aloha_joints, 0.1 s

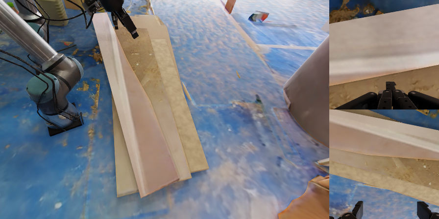R joints 46 -127 112 -95 -70 -41, 374 -280 416, 47 2 -88, -1 100 2, 88. L joints 82 -87 117 -124 -91 10, 496 288 143, 7 -3 -100, 32 95 -1, 0. Camera 127 -884 755, 39 49 -78, 86 -50 11
[1.427, -1.514, 2.038, -2.172, -1.592, 0.183, 0.01, 0.802, -2.217, 1.947, -1.656, -1.221, -0.707, 1.00]

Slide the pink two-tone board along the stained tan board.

[1.467, -1.784, 2.377, -2.283, -1.603, 0.222, 0.00, 0.802, -2.217, 1.947, -1.656, -1.221, -0.707, 1.00]
